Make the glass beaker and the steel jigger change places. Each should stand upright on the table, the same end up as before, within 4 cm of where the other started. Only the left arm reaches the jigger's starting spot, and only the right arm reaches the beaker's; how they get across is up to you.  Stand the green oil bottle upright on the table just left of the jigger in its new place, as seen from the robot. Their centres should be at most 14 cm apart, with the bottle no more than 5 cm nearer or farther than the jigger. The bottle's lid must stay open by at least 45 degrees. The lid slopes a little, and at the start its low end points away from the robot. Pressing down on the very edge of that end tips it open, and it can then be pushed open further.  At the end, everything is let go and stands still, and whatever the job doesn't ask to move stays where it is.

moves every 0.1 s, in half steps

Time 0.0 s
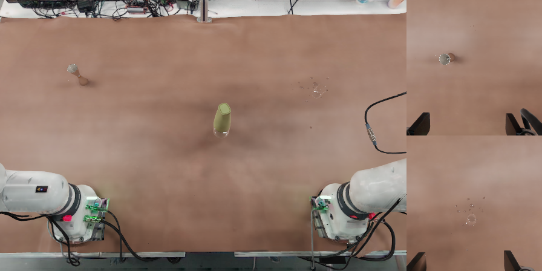C570 R641631420495600497599504490086e634592308 L378632409497600498600503503086e370589296

R496528493 L489522502
R494558484502498499500 L477546504
R494556484 L477546504
R489568472502496499500 L469556504
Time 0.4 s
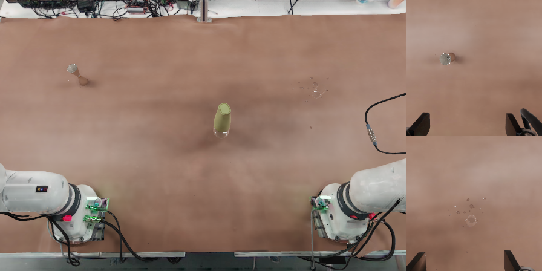C570 R641639421495600496599505490086e634592306 L376638410497600497600503504086e369589296

R487568461503494497500 L463560501
R484576455505494496500 L457568500
R489560457505494496500 L463554498
R492564454505492496500 L463556495503504497500
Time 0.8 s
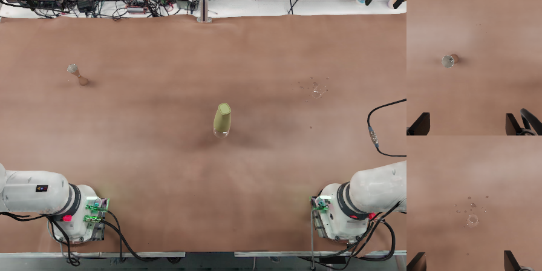C570 R639650418494600496599505490086e633590301 L371648412497600497600503504086e369589296

R493568456505492493500 L464556492505504496500
R493578456505490493500 L461562492505504496500
R494564460505492493500 L469550490505504496500
R494566460505492493500 L471552488505504496500
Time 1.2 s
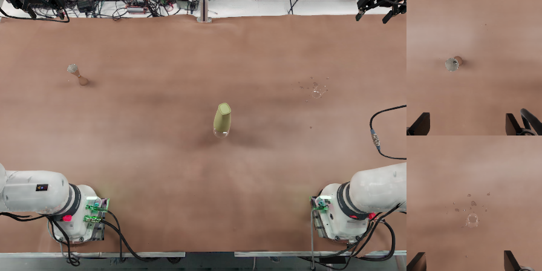C570 R638662414495600496600505492086e633589297 L365658413497600497600503504086e368589296

R496568459506492495500 L472554490505504496500
R494574457506490495500 L468560491505504496500
R495560461506492495500 L474548488505504496500
R495562461505492493500 L472552490505504496500
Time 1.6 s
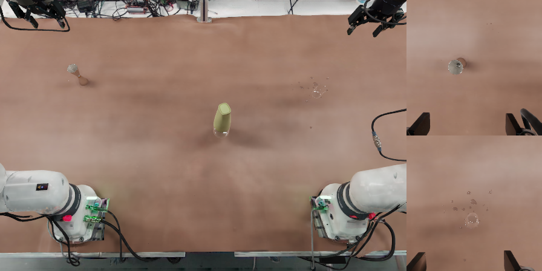C570 R637674411496600497600504494086e632588294 L360667413497600497600503503086e367589296

R494564463505492493500 L472556493505504496500
R494572463506492495500 L469564495503504495500
R495558467506492495500 L476552497503504495500
R496560466506492495500 L476558500503502495500
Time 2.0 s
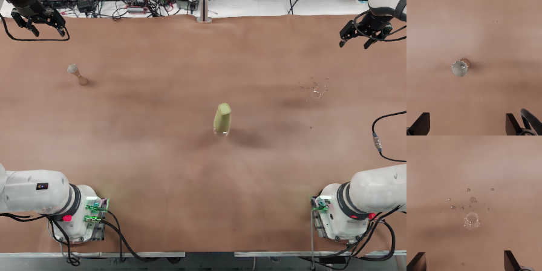C570 R635686408496600497600504495086e632588293 L355677412497600498600503503086e366589296

R495562467506490495500 L477562504503502495500
R494570466506490495500 L474574507503502495500
R495556470506492495500 L481562506503504495500
R496560471505492493500 L483566507502504493500
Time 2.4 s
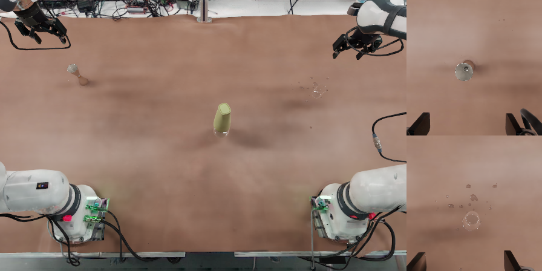C570 R634697404497600497600503497086e632588293 L351687412497600498600503503086e365590298

R496566474505492493500 L483568507502504493500
R496576477506490495500 L481574509503502495500
R495564483506492495500 L483560507503502495500
R497572487503492495500 L485564508503502495500
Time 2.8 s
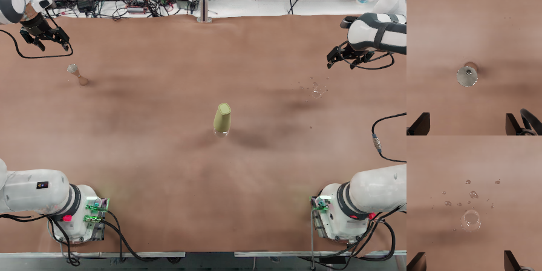C570 R633708401498600499600502498086e632588294 L348697413498600498600502503086e364591302

R498574491503492495500 L487564506503502495500
R498576494502494496500 L490566506503502495500
R497572497502494496500 L491562505503502495500
R499552498502494496500 L494544505503504495500
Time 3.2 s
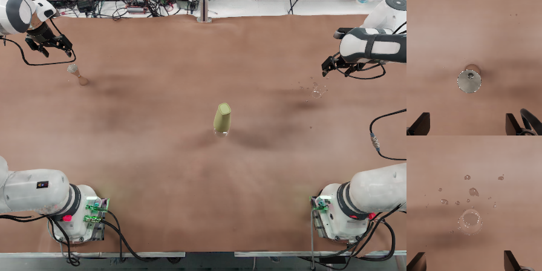C570 R633719399499600499600501499086e632589298 L346707413498600499600502503086e364593305

R500542503503494497500 L497534505503504495500
R498534504503494497500 L498526504
R498530504503494497500 L501522504
R498528504503494497500 L501522504
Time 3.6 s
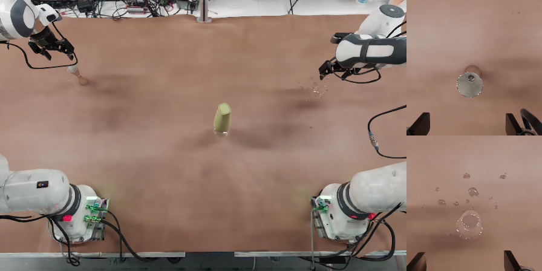C570 R633724398499600499600501499086e632590301 L346711413498600499600502502086e363594307

R498526504503494497500 L501520504
R498524504503494497500 L500520503
R498524501503494497500 L500518503
R498522501503494497500 L500518503
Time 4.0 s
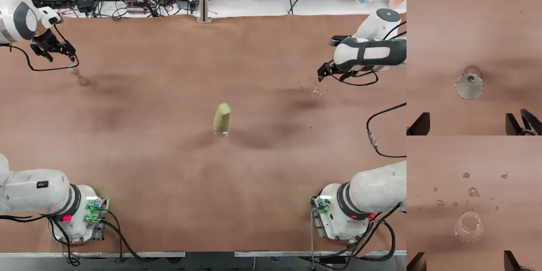C570 R633727398499600499600501500086e632590303 L346714413499600499600501502086e363594308

R497518503503494497500 L501514504
R498512504503494497500 L501510504
R498508504503494497500 L501504504
R498504504 L501502504
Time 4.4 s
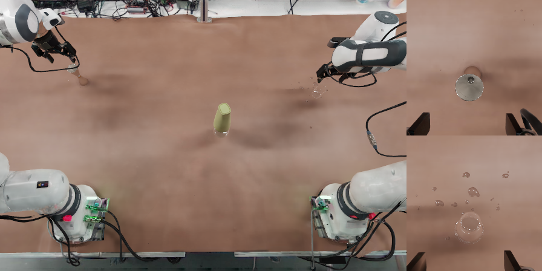C570 R633729398499600499600501500086e631591304 L345715413499600499600501502086e363595309

R498504504 L501500504
R498502504 L501500504
R498502504 L501500504
R500502503
R500502503
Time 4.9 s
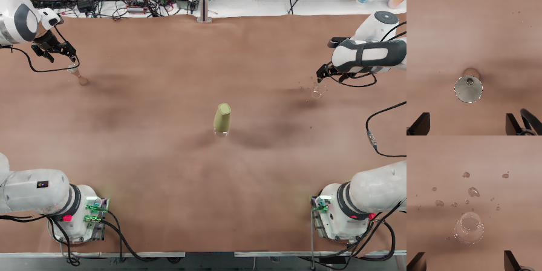C570 R633729398499600499600501500086e631591304 L346715414500600500600500501086e363595309

R500502503
R500502503
R500502503
R500502503
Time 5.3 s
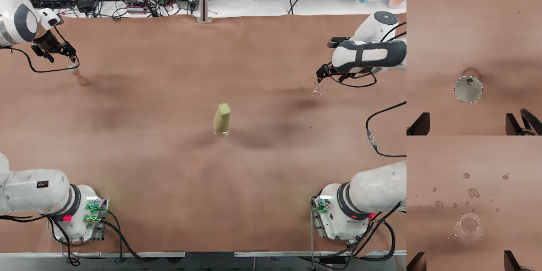C570 R633729399500600500600500501086e631591304 L345715414500600500600500501086e363595309

R498502501
hold
hold
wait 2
R501526507 L498524510
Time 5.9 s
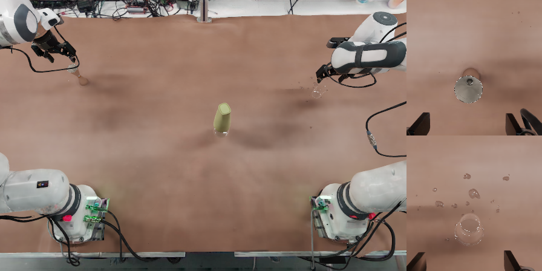C570 R633729399500600501600500502086e631591305 L345716414500600500600500501086e363595310

R502552514 L496548520
R503578516 L496576525
R503596519 L494596529
R503580516 L496580525
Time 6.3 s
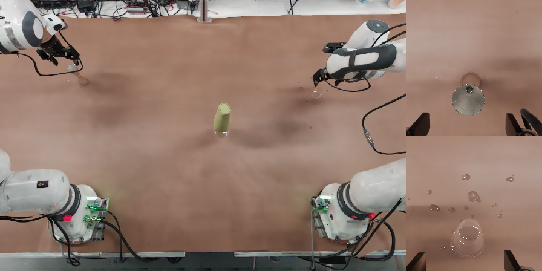C570 R633739400500600501600500502086e631594311 L345725416500600500600500501086e362598314

R503574516 L496574522
R502566517 L497566521
R502556517 L497556521
R502548517 L499550520
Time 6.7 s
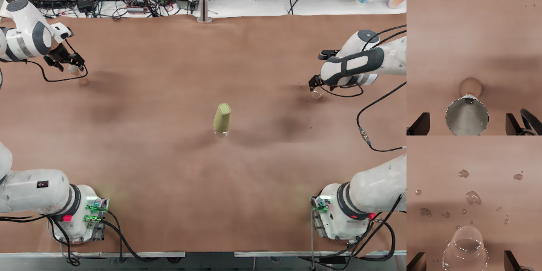C570 R633749400500600501600500503086e631598319 L345736416500600500600500502086e361601320

R502532514498502501460 L497532518500500500460
R502516514498502501460 L499516517500500500460
R502504514498502501460 L500504518500500500460
R501496513500502500460 L499498517500500500460
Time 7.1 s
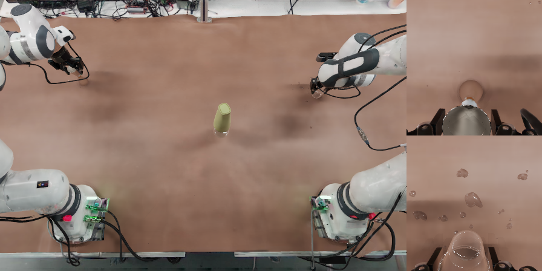C570 R633753400501600500600499503050e631600322 L345739416500600500600500502050e361603322

R502496511500502500460 L499496517500500500460
R501496510500502500460 L500498516500500500460
R501496510500502500460 L500498516500500500460
R501496510500502500460 L500498516500500500460
